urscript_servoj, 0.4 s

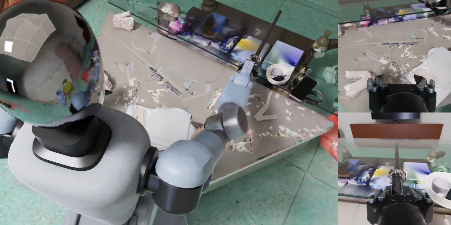R joints -5 79 -5 11 42 0 5, 849 -358 85, 87 -16 -46, -18 -98 -1, 30. L joints -4 -10 67 -115 -74 19 -6, 457 238 170, 55 -38 -74, -57 -82 0, 80. Camera -194 -249 1163, 51 16 -84, 29 -96 0
servoj([-0.0915, 1.3706, -0.0909, 0.1958, 0.7336, 0.0005, 0.0876]) # right
rq_move(180) # right
servoj([-0.0677, -0.1778, 1.1678, -1.9991, -1.2901, 0.3293, -0.0962]) # left
rq_move(58) # left

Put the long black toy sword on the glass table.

servoj([-0.0900, 1.3717, -0.0924, 0.1879, 0.7334, 0.0048, 0.0841]) # right
rq_move(116) # right
